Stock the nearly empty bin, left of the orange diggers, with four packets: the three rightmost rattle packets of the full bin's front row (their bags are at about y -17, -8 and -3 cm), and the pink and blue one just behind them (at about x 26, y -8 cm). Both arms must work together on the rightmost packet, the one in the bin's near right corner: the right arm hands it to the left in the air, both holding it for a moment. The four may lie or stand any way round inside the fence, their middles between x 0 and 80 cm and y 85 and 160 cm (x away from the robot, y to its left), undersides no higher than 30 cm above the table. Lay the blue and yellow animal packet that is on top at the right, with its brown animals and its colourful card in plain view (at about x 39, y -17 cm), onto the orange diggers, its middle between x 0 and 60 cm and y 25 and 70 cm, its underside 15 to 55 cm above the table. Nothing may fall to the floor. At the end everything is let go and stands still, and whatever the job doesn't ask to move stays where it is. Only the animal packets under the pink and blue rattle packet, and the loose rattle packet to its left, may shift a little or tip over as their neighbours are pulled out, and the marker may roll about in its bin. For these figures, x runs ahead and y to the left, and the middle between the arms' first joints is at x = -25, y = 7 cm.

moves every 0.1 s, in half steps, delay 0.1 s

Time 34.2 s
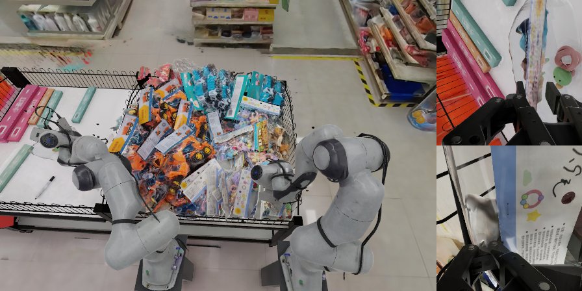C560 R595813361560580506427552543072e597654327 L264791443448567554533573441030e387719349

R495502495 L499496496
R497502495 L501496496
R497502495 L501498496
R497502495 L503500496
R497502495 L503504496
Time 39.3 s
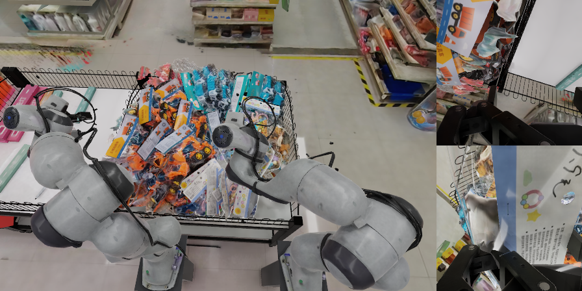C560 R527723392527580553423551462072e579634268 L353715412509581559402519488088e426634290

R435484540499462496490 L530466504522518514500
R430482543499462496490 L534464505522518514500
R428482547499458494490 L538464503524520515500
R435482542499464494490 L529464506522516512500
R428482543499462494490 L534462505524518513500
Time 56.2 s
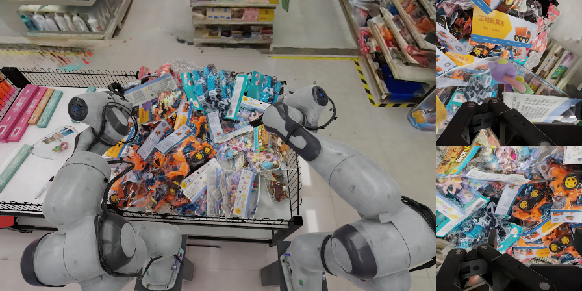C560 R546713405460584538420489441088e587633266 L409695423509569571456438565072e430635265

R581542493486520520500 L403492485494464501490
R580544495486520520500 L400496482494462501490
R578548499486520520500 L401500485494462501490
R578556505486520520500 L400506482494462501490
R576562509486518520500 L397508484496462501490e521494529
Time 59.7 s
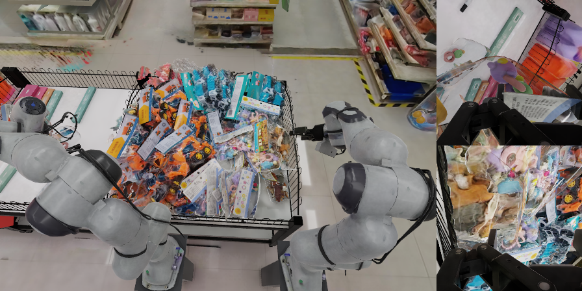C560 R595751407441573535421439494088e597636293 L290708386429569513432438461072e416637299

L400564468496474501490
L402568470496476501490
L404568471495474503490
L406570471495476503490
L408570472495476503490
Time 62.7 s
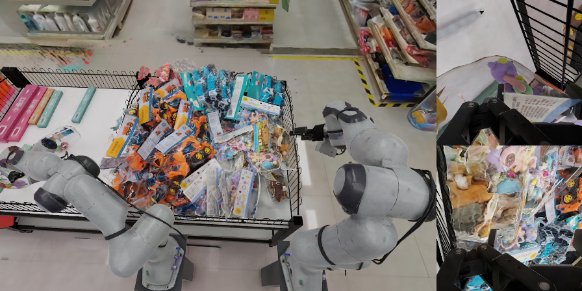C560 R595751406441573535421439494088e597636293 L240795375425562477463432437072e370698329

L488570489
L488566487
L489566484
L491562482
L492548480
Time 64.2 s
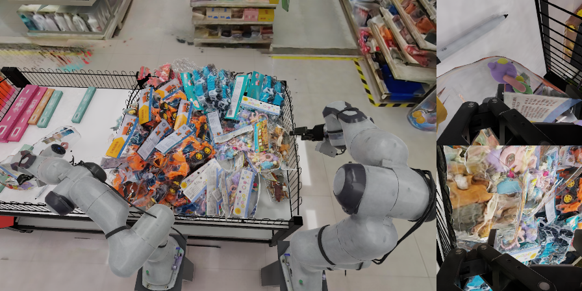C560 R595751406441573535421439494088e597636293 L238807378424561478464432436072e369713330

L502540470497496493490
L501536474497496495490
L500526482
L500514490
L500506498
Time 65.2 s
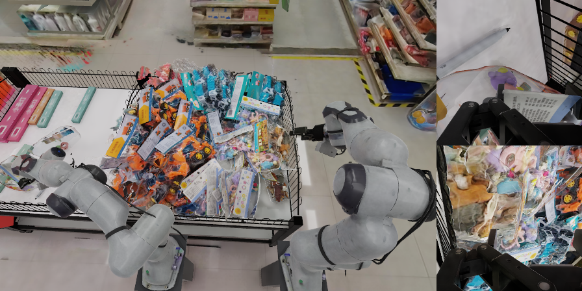C560 R595751406441573535421439494088e597636293 L238811374425562476464432436072e369716330

L504502499498500498517
L504502501498500498514
L500494500
L496486501
L495484503
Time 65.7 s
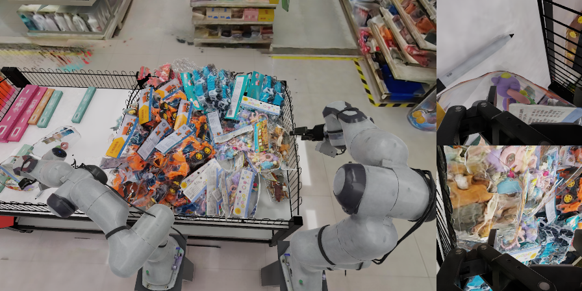C560 R595751406441573535421439494088e597636293 L239814374426563475463431438088e369716330

L496486501
L496488499
L498492498
L500496498
hold
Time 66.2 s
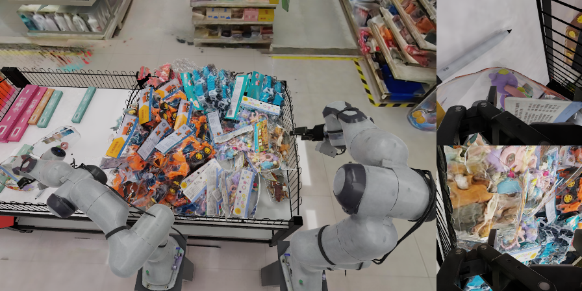C560 R595751406441573535421439494088e597636293 L238812374426562475463432437088e369716330

hold
L535472509
L568446519
L589412524500498502500
L601384524497496506500
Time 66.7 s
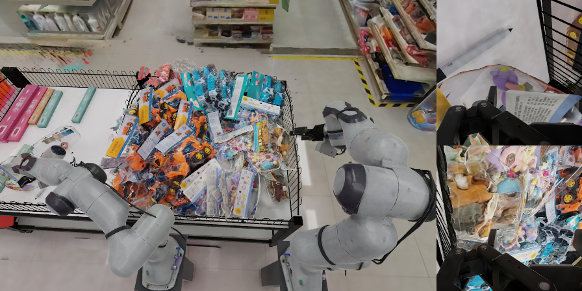C560 R595751406441573535421439494088e597636293 L241809376427563476463432436088e370711331

L598364511494494509500
L590358499494492511500
L581360492494490511500
L574364486494490511500
L570366487495490513500
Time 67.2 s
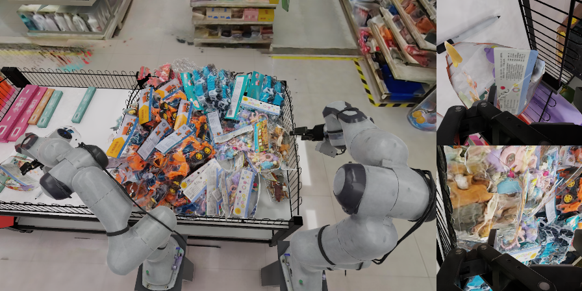C560 R595751406441573535421439494088e597636293 L257783383425560471468429437088e381685336

L567366491495490513500
L566366495495490513500
L566366497495490513500
L565366499497490514500
L565368499498490512500e574426488
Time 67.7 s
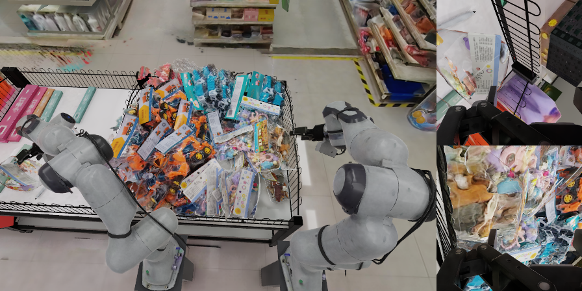C560 R595751406441573535421439494088e597636293 L268758385423553464477425438088e393668334

L569372499498490510500e573430484
L573376500498492510500
L584382500496494507500
L592390500497496506500
L602402498
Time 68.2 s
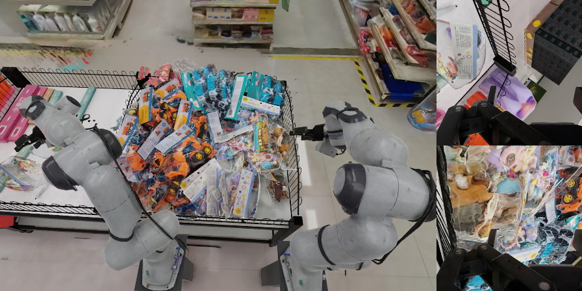C560 R595751406441573535421439494088e597636293 L280737388422548460484423438088e403657332

L613410498498500500500
L611432495499502496500
L607448495501504496500
L595462492501504494500
L594476490501506494500
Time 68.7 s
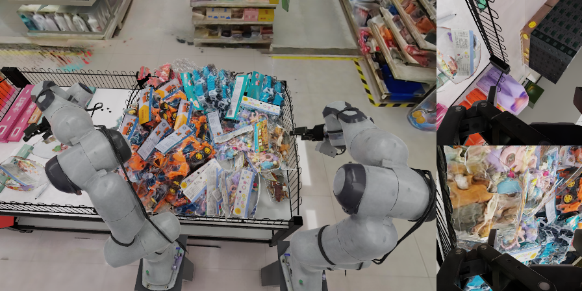C560 R595751406441573535421439494088e597636293 L300722390422548460483422440088e414647324

L593482492501506494500
L593486492501508494500
L595490492502508492500
L595494492504508493500
L593498492504508491500
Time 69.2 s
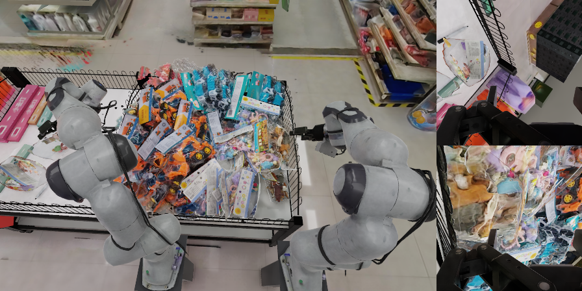C560 R595751406441573535421439494088e597636293 L318720390423552463477423441088e421641317

L594500490504508491500
L594502490504510491500
L591502491504510493500
L593502492504510493500
L595500492504508491500
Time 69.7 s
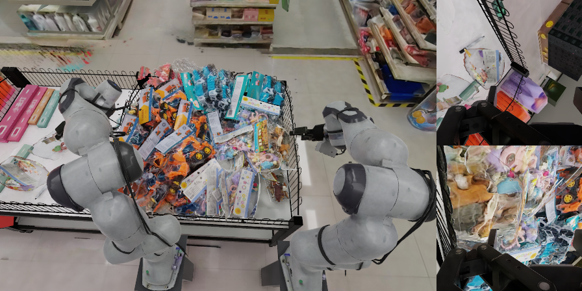C560 R595751406441573535421439494088e597636293 L336721390424557468468425442088e427637309

L593500494504508491500
L593500494504508491500
L591500495504510491500
L589500495504510491500
L591500495504510491500
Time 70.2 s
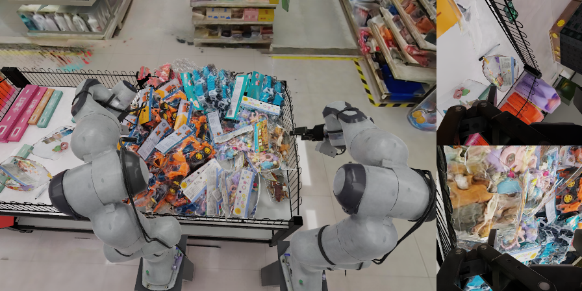C560 R595751406441573535421439494088e597636293 L355723390427562472460427444088e431635302

L591500495504510491500
L591500495504508493500
L590498497504508491500
L592500498504508491500
L588500499506508491500
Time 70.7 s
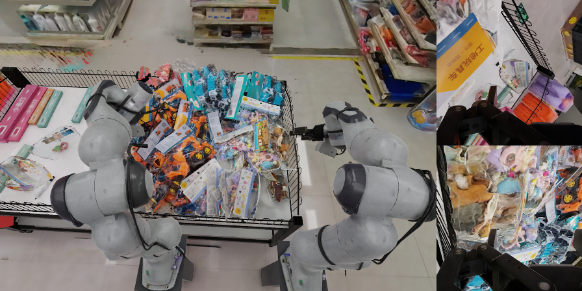C560 R595751406441573535421439494088e597636293 L373725390429567477452430447088e435634296

L588498499506510491500
L590498499506510491500
L588498499506508491500
L590498499506508491500
L590498499506508491500
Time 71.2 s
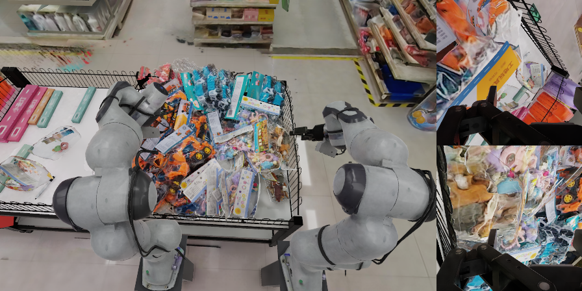C560 R595751406441573535421439494088e597636293 L391726390432571482444434450088e438633292

L589500501506508491500
L589500501506508491500
L591500502506508491500
L589498501506506491500
L589498501506506489500
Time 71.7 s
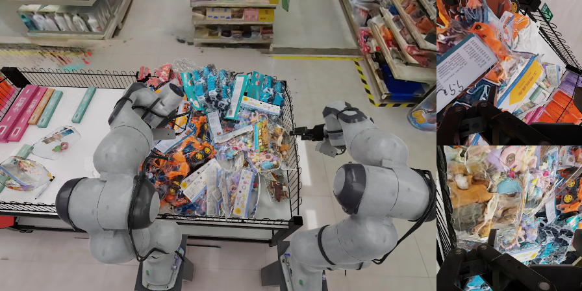C560 R595751406441573535421439494088e597636293 L409728390436575486436437455088e440633289

L591498504508506489500
L589498505508506489500
L591498506508504491500
L593498506508504489500
L590498508508504489500
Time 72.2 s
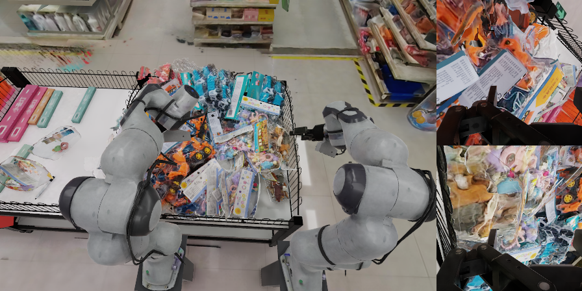C560 R595751406441573535421439494088e597636293 L429730389441580490429442460088e441633288

L591496512508504489500
L593496514508504489500
L595496517508504489500
L596498519508504489500
L600500522508504489500
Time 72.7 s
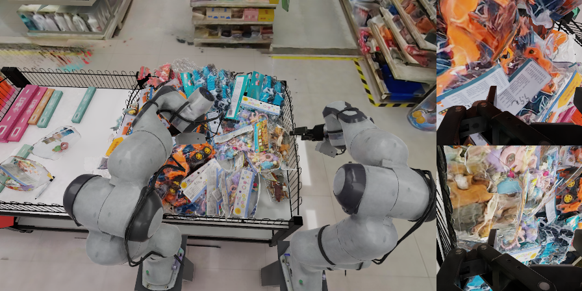C560 R595751406441573535421439494088e597636293 L446731388445583495423447464088e443633287

L599502524507502487500
L601506526507502487500
L604510531505502487500
L604512533505502487500
L608514533505504487500
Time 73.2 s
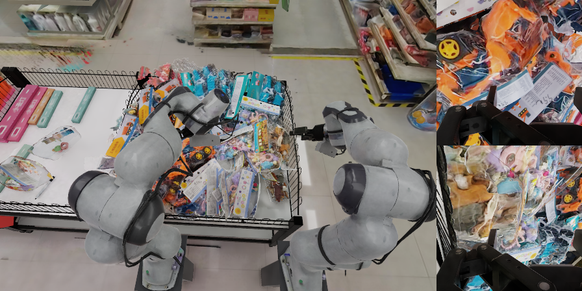C560 R595751406441573535421439494088e597636293 L462731387449586499419451468088e444633288

L610516534505504487500
L608516533505504485500
L610516532505502485500
L610514532505502485500
L610514534505502485500
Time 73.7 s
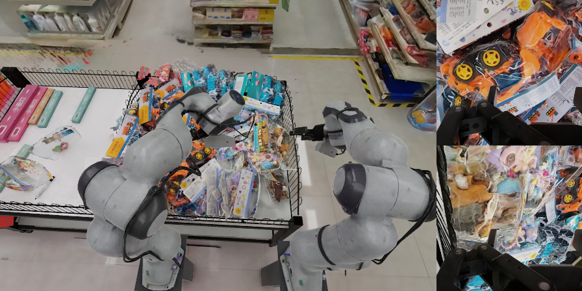C560 R595751406441573535421439494088e597636293 L479733387454589502414456474088e447634293

L612516532505502485500
L614518531505504485500
L613518528505504485500
L612522522505504485500
L613526518505504483500
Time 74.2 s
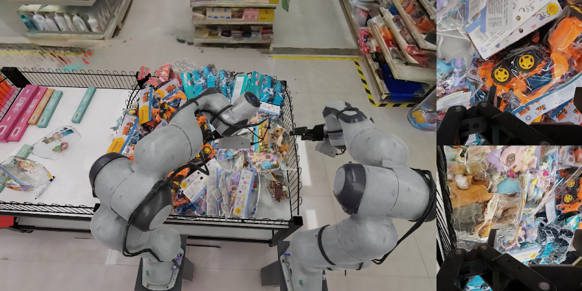C560 R595751406441573535421439494088e597636293 L499736387461592506409462480088e450635298

L609528515505504483500
L606534509505506485500
L605538504505508485500
L602542500505508485500
L595548494507510485500
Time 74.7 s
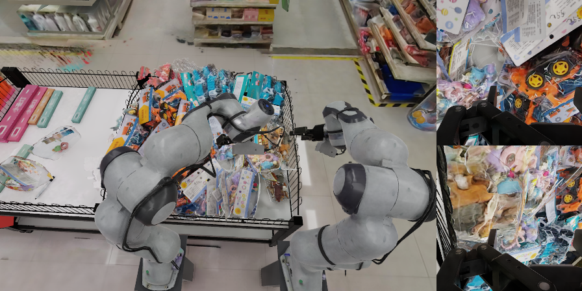C560 R595751406441573535421439494088e597636293 L514740384467594509406468487088e453636302

L588552489507510485500
L580556485509510487500
L568562477510512490500
L559566471512514490500
L551568469512514490500
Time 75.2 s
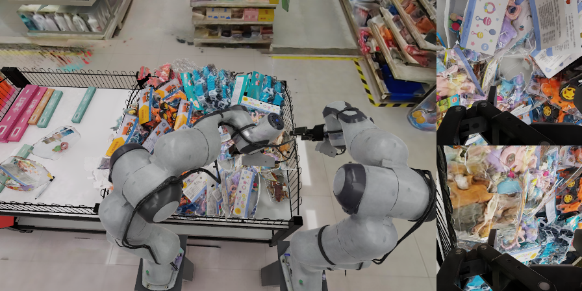C560 R595751406441573535421439494088e597636293 L528749377474596513403475497088e456638304

L540568465514514491500
L532570461514514493500
L528568461514514493500
L523570456512514492500
L519570455512514492500
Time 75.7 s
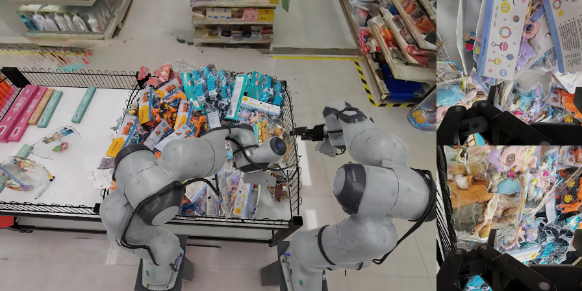C560 R595751406441573535421439494088e597636293 L533762365479596520403477507088e457638303

L515570454512514492500
L512570451512514492500
L512570449510512490500
L512566449510512492500
L513550466508508491500
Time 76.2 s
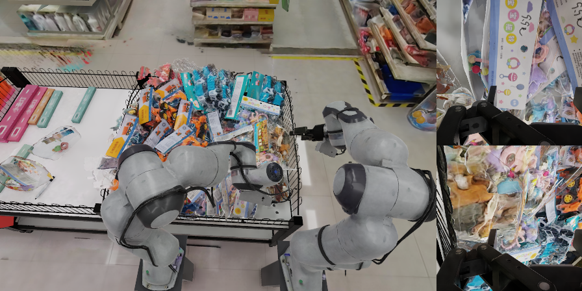C560 R595751406441573535421439494088e597636293 L532775353483594528404477518088e459638302

L514542470506506491500
L516536479504504491500
L516534481504504491500
L518532481504504491500
L518530483504502493500
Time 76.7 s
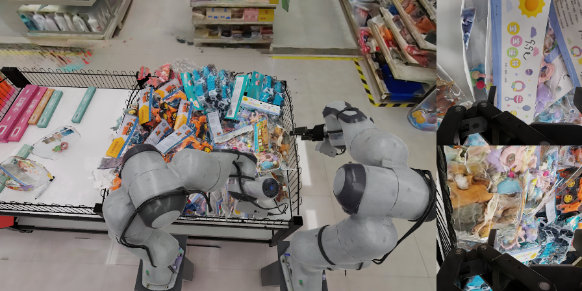C560 R595751406441573535421439494088e597636293 L531781347484594531405477522088e460639303

L519526485504502493500
L520524490502502492500
L520522490502500490500
L518522491502500490500e517508507
L518522491502500490500
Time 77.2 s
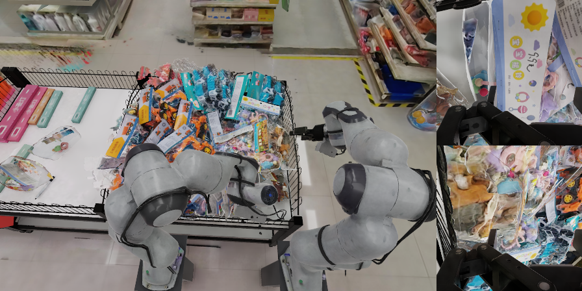C560 R595751406441573535421439494088e597636293 L531784344485593532406477525088e461639304

L517518495502500492500
L518512500502498492500
L520510504502498492500
L519508508502498492500
L519508508502498492500
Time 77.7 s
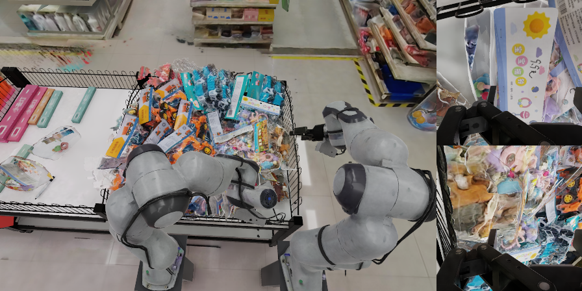C560 R595751406441573535421439494088e597636293 L531785342486593533406477526088e462639303

L519508508502496492500
L515508505499496494500
L514508503
L511504504
L509502504
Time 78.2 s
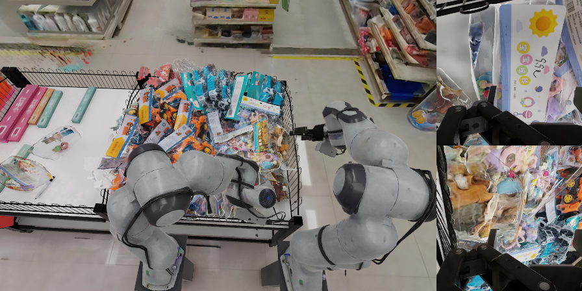C560 R595751406441573535421439494088e597636293 L533786343488594533405480524088e463640304

L506500503
hold
hold
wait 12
L495518507502500500500
L491536513504500501500
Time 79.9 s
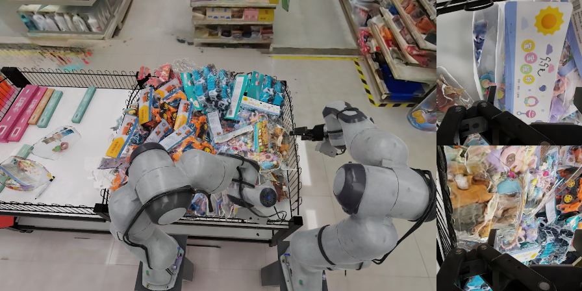C560 R595751406441573535421439494088e597636293 L534787343489594533405480524088e464640305

L489542512
L491552506
L497550504
L503546505
L509540504498500498500
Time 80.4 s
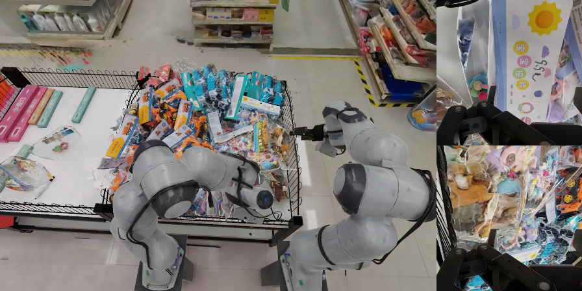C560 R595751406441573535421439494088e597636293 L530792346487593536405478524088e466642309

L511534504
L512532502
L512530502
L512530502
L512528502
